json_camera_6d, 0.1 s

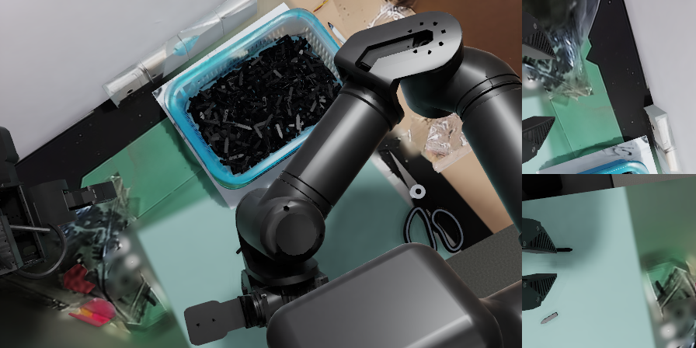R -13 196 943, -17 22 96, -28 -94 17, 25. L -267 41 878, 9 -3 100, 95 -31 -9, 70. Camera 1010, 0 -19 -98
{"right": {"position": [-0.013, 0.196, 0.943], "rotation": [-0.946, 0.240, -0.220, -0.279, -0.945, 0.172], "gripper": 0.025}, "left": {"position": [-0.267, 0.041, 0.878], "rotation": [-0.314, -0.949, -0.002, 0.945, -0.312, -0.094], "gripper": 0.070}}

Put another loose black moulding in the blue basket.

{"right": {"position": [-0.008, 0.220, 0.948], "rotation": [-0.934, 0.274, -0.227, -0.316, -0.933, 0.172], "gripper": 0.026}, "left": {"position": [-0.267, 0.041, 0.878], "rotation": [-0.316, -0.949, -0.001, 0.945, -0.314, -0.094], "gripper": 0.070}}
